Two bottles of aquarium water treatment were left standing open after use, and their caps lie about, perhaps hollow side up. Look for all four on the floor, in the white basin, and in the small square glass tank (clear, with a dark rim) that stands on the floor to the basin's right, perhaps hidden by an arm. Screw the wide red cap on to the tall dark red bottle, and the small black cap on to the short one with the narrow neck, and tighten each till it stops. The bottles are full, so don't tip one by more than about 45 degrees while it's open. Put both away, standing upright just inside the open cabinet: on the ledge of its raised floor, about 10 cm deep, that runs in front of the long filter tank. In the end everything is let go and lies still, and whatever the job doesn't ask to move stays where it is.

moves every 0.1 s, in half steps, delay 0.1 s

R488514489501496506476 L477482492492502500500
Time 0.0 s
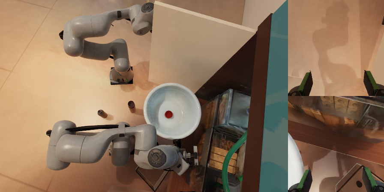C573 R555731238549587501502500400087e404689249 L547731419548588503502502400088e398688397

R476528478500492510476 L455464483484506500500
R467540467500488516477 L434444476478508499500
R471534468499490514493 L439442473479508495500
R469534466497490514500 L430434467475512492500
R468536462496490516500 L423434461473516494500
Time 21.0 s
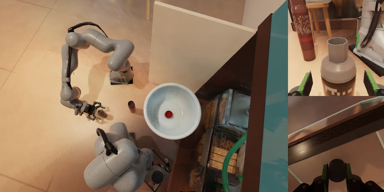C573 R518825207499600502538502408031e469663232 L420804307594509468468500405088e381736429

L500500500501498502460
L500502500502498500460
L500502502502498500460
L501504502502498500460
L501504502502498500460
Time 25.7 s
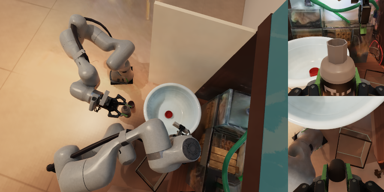C573 R526714248487599501588512453031e425678221 L482713293592510463463496407050e387712430

R511380575498478500490 L615452468507506498490
R511394566498480500490 L602464469506506499490
R508418551498486501490 L576482473508504502490e512450431
R504418552498486501490 L577482471508506502490
R501416556500484500490 L581480470508506502490
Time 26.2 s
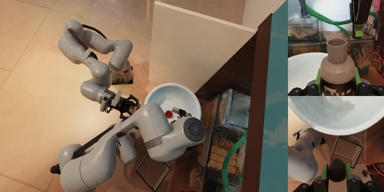C573 R528696259492600499594507466031e433673223 L499701288592507460460497408050e385708414

R500406562500482498490 L592474468507508504490
R499420555500486500490 L585482473507506504490
R499418557500486500490 L589484472507506506490
R500416560500484500490 L591484470507508506490
R499412564500482498490 L596482469507508506490
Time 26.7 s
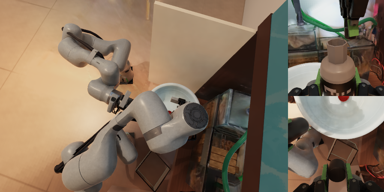C573 R528683266495600500597505475031e438669226 L510693284590505457457498410050e386703402

R499422557500486498490 L588488474507508506490
R498428553500486500490 L584492477507508506490
R497436549500488500490 L575496479507508506490
R498442545500488500490 L566498481507508506490
R497450540500490500490 L561502484504506507490
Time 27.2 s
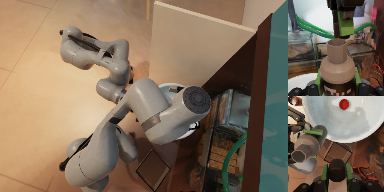C573 R529672274499600500599501484031e445666229 L522687280588505453453499412050e391697391

R495456538500492502490 L555506486504506507490
R494464534500494502490 L550510489504506507490
R493468531500494502490 L547512493504506507490
R493470529500494502490 L545512494504504507490
R491470529500494502490 L545512494504504507490
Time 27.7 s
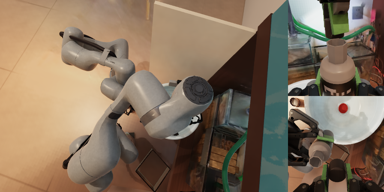C573 R529666277501600500599499488031e448665232 L526684278587505451451499413050e395693387

R491472529 L545512494504504507490
R490476526 L544516496504504507490
R486482523 L544520498504504507490
R485486521499496504490 L541522501504502507490
R481488520499496504490 L538524503504502509490
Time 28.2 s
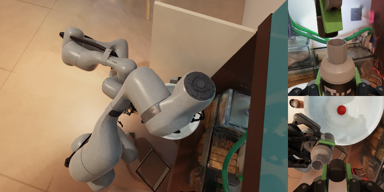C573 R531664279502600501599498489031e450664234 L528682277586504450450500413050e396692385

R481490520 L536524503504500509490
R481490518 L536526503504502509490
R484492517 L533524500504502509490
R489494512 L527520498502502509490
R501498506 L514512495
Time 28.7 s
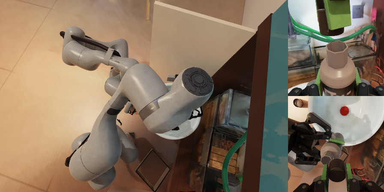C573 R528662281500600500600500492031e451663235 L532684278586507450450501413050e398690384

R506500501 L498506493
R506500499 L489502495
R505500497 L484498498
R505500497 L485498503
R503500497 L489500504
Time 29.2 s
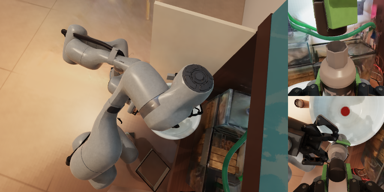C573 R528662281500600500600500492031e451663235 L534685277585510448448499414050e402686384

R503500497 L492500506
L496500509
L498502510
L500502510
L500504510
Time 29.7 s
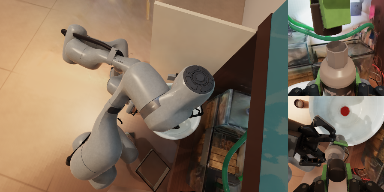C573 R528662281500600500600500491031e452663235 L532685276585509448448499415050e401687385

L500506508
L501504504
L501504502
hold
hold
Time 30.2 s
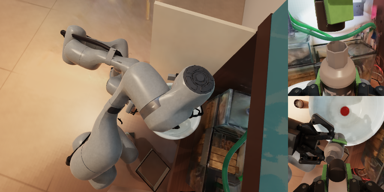C573 R528662281500600500600500491031e451663235 L532685278586508449449500414050e400688385

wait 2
R487510501496500491490
R475520502490500483490
R473530500490500483490
R478538491491500487490
R488544483494502492490
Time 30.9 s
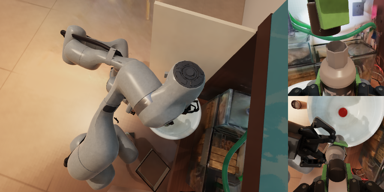C573 R527663284504600499600495492031e449664234 L532685278586508450449500414050e400688385

R497548479495502495490
R503550480495502495490
R502550482495502497490 L501496496
R502550484495500497490 L499490496
R501548486495500497490 L498484493
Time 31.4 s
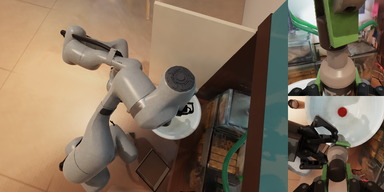C573 R526668282506600499599494491031e444666231 L533687278586509450450500413050e400688385

R502544490495500497490 L496484493
R502538490 L498492493
R502534492 L498496493
R501534494 L499498494
R501532494499524498490 L499496496
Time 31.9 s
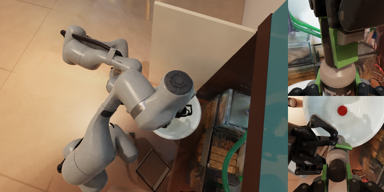C573 R526672281507600498599493491031e442667229 L533686278586509450450499414050e400688385

R501532494499548498490 L499496496
R503530497500566498490 L501494496
R501528496501572496490 L501494496
R501526496503576497490 L501494496
R500524498504578499490 L500494498
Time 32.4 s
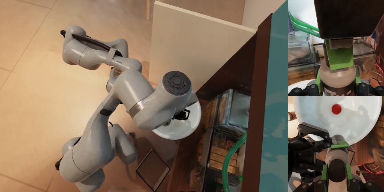C573 R526673281508600497591492458031e439667231 L532686278586509450449499414050e400688385

R499524498504578499490 L500496498
R499524498504578499490 L500496498
R499524498504578499490 L500496500
R498524500504578499490 L500496500
R498524500504578499490e467508542 L500496500
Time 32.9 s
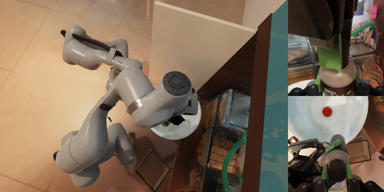C573 R526673281508600497558493419031e435668237 L532686277586509449449499414050e400688384

R498526501504578499490e469508544 L500496500
R498526501504580499490
R498526501504580499490
R495526503506578499490
R495526503506578501490
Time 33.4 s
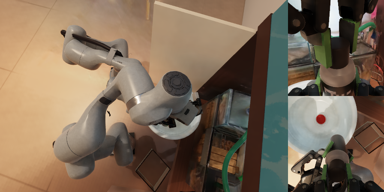C573 R527673280509600497510496401031e432668245 L533686277586509449449499414050e400688384

R495526503506580501490
R500500500500500500490
R500500500500500500490
R500500500500494500490
R500504500 L500504502
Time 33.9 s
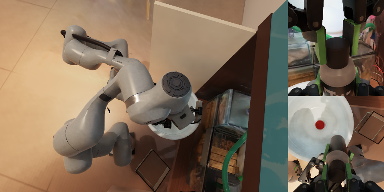C573 R527672280510599497485499401030e430669249 L532685277586508449449500414050e400688384

R500508502 L500508502
R500510502 L499508504
R500510502 L499508504
R498496501 L499508504
R497484503 L499508504
R497484503 L499508504
R497484503 L499508504
R498484501500510502490 L499510504
R498486501501522502490 L499510504
R500492502502532500490 L501510504
R500496502504540501490 L501512504
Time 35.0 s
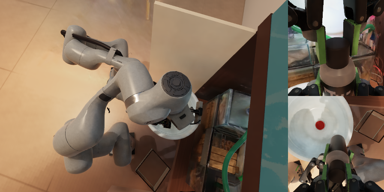C573 R527671280510599497480499402030e431668249 L532684277585508449449500414050e400688384

R500500500500500500490 L503512505
R500500500500500500490 L503512505
L503512505
L503510505
L501510502
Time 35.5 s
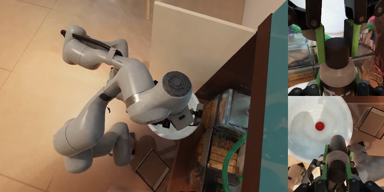C573 R527671280509599497474499403030e431668249 L532684277586508449449500414050e400688384

L501510502
L501508502
L501508502
R498496500 L501508502
R498496500 L501506502500498500539
R499496498 L501506502500498500539
R499496498 L501506502500498500539
R499496498 L500502500500500500530
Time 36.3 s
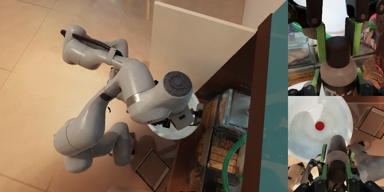C573 R527672280509600497475499403030e431668250 L533686278586509450449500414064e400688385

R498496500 L497492497499500498518
L495488495499500498505
L495488495
L497488495
L497490495
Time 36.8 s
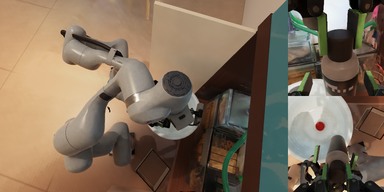C573 R527671280510599497475499403030e431668250 L533686278586509450450500413088e400688385

L499492496
L501494496
L502498499
hold
L478496515
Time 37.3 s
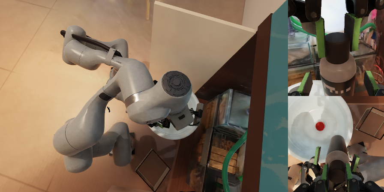C573 R527671280510599497475500403030e431668250 L532685277586508450450500414088e399688385

L452490530
L428484544
L436488542
R498514483501516502490 L441510550508496502500
R495526468503534503490 L450532554515492506500
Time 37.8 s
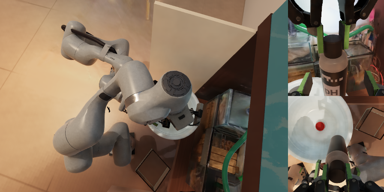C573 R527671280510599497474500403030e430668250 L524682280587508450451497413088e397689394

R494538455505548503490 L471550544519488509500
R492544449507556504490 L484558533522488509500
R490546448508558502490 L503564523522488511500
R494546449506558499490 L515568514523488514500
R497546452507560498490 L522576503525490516500
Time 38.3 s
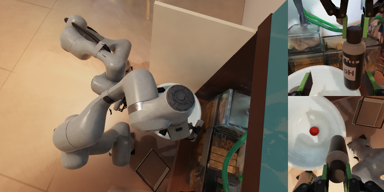C573 R526676271506600496449500414030e427670253 L518688287591514461460502408088e396690406

R501546453505560497490 L524580493526492521500
R503546453505560497490 L526582486525494523500
R505546452503560497490 L527580480525494524500e550446479
R508546450503560495490 L528580476525496526500
R508546450501558494490 L528576476525498526500
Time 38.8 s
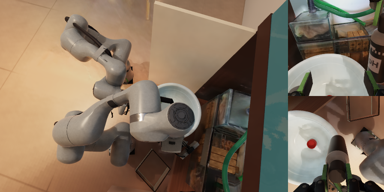C573 R526684262504600496421501438030e423673258 L522699290593524473470508405088e398687404

R508546450501558494490 L532574477525498526500
R510544451499560496490 L534574479524498528500
R512546449499560496490 L534576479522500530500
R514546450497560495490 L532576479522500530500
R518548451497558495490 L531578481521502532500
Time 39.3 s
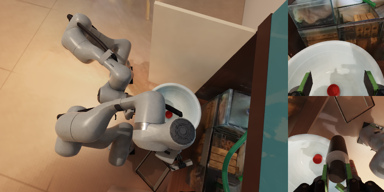C573 R528691253503600495404502470030e422675265 L527710290591538482475514404088e405681401

R519550453497558495490 L531578483521502532500
R522554460497560497490 L531578483521504534500
R525558465497560497490 L530578485519506533500
R529562472499560498490 L528578486518506535500e580452476
R532564477501558496490 L528578488516508535500
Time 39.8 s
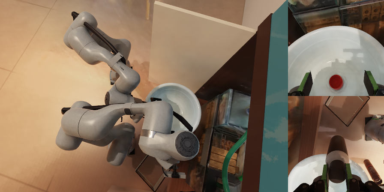C573 R532701244502600494400502507030e423675271 L532721291585552489476518405088e414674397

R537568482503558497490 L529576492516508535500
R541570485503558497490 L526576494514510536500
R546572486505558497490 L526574496512512538500
R550574487505558497490 L525574498512512538500
R555576486506558499490 L521576499509514539500
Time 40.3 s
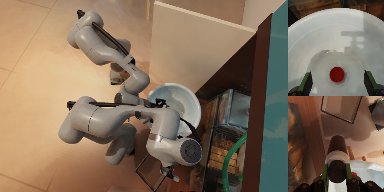C573 R538714240502600495409503542030e427675277 L537732294575566493474520406088e423669395

R559578485506558499490 L515578497509516539500
R561580486506556501490 L507576498507516539500
R563582486504556501490 L505574497507518539500
R549560491502540500490 L499560494505516530500
R549560493502540500490 L498558493505516530500
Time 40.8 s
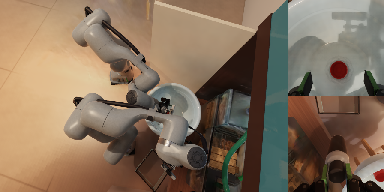C573 R547728237501600498429503571030e434673281 L541741297562578492468516407088e432665395

R551562494502542500490 L495558495505516530500
R544554496500536500490 L493552494504516528500
R547562493500538500490 L494552499504516528500
R551568492502540500490 L494556501504516528500
R549562493502536500490 L492554500502516525500
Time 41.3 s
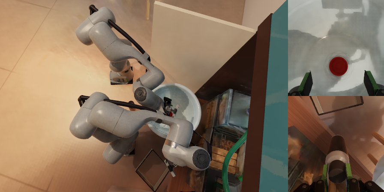C573 R554739234501600497448503586030e442670281 L542746299552585490463512408088e438663396

R553568492502536500490 L491556502502516527500
R556570491504538501490 L489558504500518525500
R555568493504536501490 L488558505500518525500
R542550498504526501490 L489550502502516519500
R537542501504522501490 L490548500500514516500
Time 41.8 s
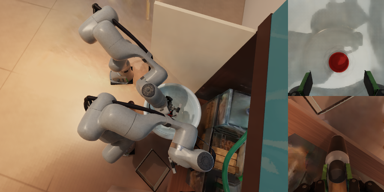C573 R562751231501600497469503595030e451667279 L542751301541590488459506409088e442662397

R534534502504520501490 L490546498499514514500
R534532504504518501490 L490544498499514514500
R532530505504516501490 L490544498499514512500
R532526505504514501490e535492484 L493542496499514512500
R529522507502512500490e532494487 L493540494500514510500
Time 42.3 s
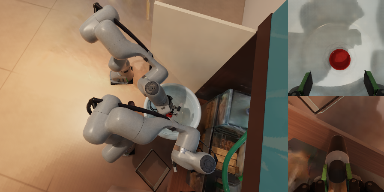C573 R565758229500600498480502598030e457665276 L541754303537592486457503410088e443662398

R529518507502510500490 L493540494500514510500
R529514509502510499490 L494540492498514510500
R528512511502510499490 L494540492498514510500
R526512510504508499490 L494538492500514510500
R524508512504506501490 L494536492500512508500
